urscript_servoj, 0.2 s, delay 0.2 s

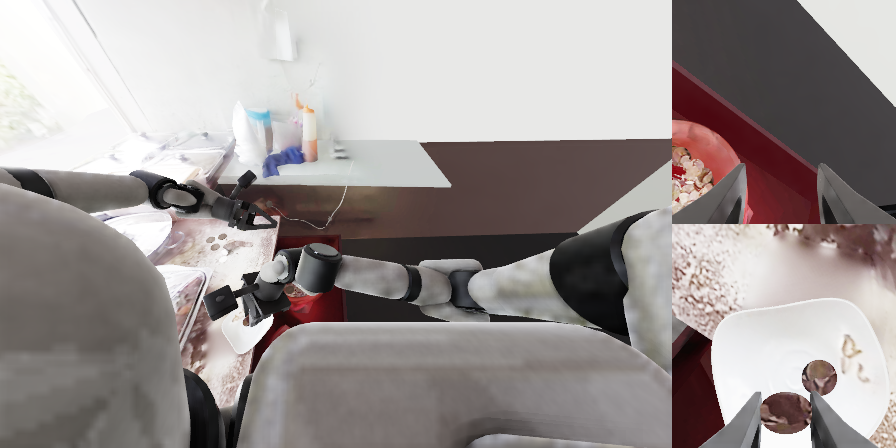R joints -24 6 -78 -121 -34 52 -74, 221 240 59, -32 48 -82, 78 63 6, 23. L joints -71 69 -86 -84 76 14 -74, 426 222 144, -1 -91 -42, -71 -29 64, 36. Torso joints 694. Base. Camera 64 58 513, 70 0 -71, 0 -100 0
servoj([-0.4135, 0.1023, -1.3666, -2.1103, -0.5967, 0.9043, -1.2875]) # right
rq_move(189) # right
servoj([-1.2402, 1.2117, -1.5041, -1.4639, 1.3342, 0.2448, -1.2832]) # left
rq_move(154) # left
set_torso([0.694])
set_base([0.000, 0.000, 0.0000])

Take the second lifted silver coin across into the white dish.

servoj([-0.4481, 0.0130, -1.3979, -2.0373, -0.5967, 0.9702, -1.3338]) # right
rq_move(205) # right
rq_move(150) # left
set_base([0.000, 0.000, -0.0003])
